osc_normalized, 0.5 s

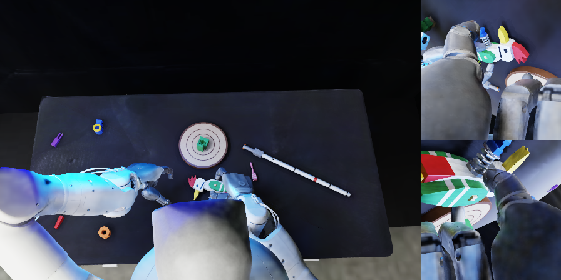R 369 -20 39, 17 46 -87, -94 35 0, 40, tips -50 -70 202, -47 -119 202, -26 -75 100, -5 -78 94, 13 -85 83. L 336 135 113, -26 -35 -90, 96 1 -29, 77, tips -54 54 199, -55 144 199, -25 76 99, -4 79 94, 15 84 84. Camera 67 -8 1231, 36 0 -93, -1 -100 -1

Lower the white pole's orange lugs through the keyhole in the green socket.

[-0.003, -0.007, 0.039, 0.007, -0.006, 0.000, 0.08, 0.000, 0.000, 0.000, -0.002, -0.006, 0.001, 0.000, 0.000, 0.000, 0.000, 0.000, 0.000, 0.000, 0.000, 0.000, 0.000, 0.000, 0.000, 0.000, 0.000, 0.000, -0.66, 0.000, 0.000, 0.000, 0.000, 0.000, 0.000, 0.000, 0.000, 0.000, 0.000, 0.000, 0.000, 0.000, 0.000, 0.000]
